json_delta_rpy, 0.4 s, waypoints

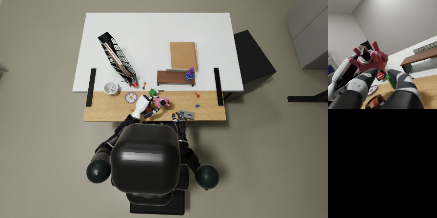R 338 -100 159, 85 50 19, 52 -70 -49, 14, tips 6 55 210, 13 87 202, -3 55 138, -25 64 135, -47 75 136. L 402 1 169, 20 -98 4, 75 18 63, 53, tips 5 38 184, 15 141 186, 25 88 133, 47 96 126, 69 107 120. Camera 31 -35 1120, 32 0 -95, 4 -100 1

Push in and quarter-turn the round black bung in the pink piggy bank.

{"right": {"position": {"x": 1.6, "y": -1.7, "z": 0.6}, "rotation": {"roll": 0.1, "pitch": -0.6, "yaw": -0.3}, "grip": 0.24, "thumb": {"thumb_x": -0.1, "thumb_y": 0.6, "thumb_z": -0.1}, "index": {"index_x": 0.0, "index_y": -0.3, "index_z": -0.1}}, "left": {"position": {"x": 16.6, "y": 23.9, "z": 25.2}, "rotation": {"roll": -26.6, "pitch": 15.1, "yaw": -10.7}, "grip": 0.04, "thumb": {"thumb_x": -0.1, "thumb_y": -0.1, "thumb_z": -0.1}, "index": {"index_x": 0.0, "index_y": -0.1, "index_z": 0.0}}}
